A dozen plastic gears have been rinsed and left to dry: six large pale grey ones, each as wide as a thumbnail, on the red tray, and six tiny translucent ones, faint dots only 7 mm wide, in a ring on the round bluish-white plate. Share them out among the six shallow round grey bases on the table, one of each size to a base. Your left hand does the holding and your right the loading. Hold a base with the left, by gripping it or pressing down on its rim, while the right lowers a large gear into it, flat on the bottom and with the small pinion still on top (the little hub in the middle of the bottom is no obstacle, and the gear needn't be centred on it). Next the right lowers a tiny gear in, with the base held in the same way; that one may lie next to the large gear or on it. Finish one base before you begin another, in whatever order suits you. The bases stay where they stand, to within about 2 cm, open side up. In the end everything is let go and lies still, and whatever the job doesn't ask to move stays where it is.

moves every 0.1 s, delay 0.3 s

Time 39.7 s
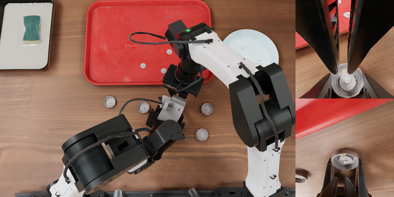C573 R518717318482593469590503456009 L519724317537546581591501458035

R508490549506502491512 L499500500500500500516
R513505543503511489500
R517512537502518488500
R518511531502524489500 L499489500
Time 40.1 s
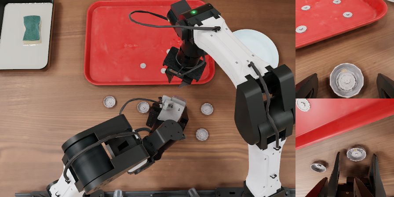C573 R518706328481595477590507456029 L519724317537546580591501458065

R517509528502527490500 L499479500
R517510526502529491500 L500468501
R517511526502530492500 L502460502502500497500
R517511525502531493500 L506460502502504497500
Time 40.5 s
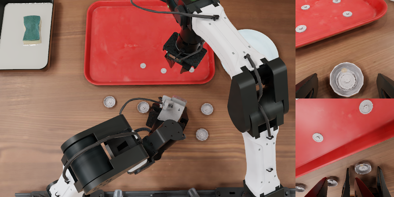C573 R519706337485597482584503446030 L519724317537547580591501457065

R517510525502531493500 L510463502502508497500
R517510524502531493500 L515471501502516497500
R517511525502531493500 L518478502502521498500
R517511525502531493500 L520486501501524499500
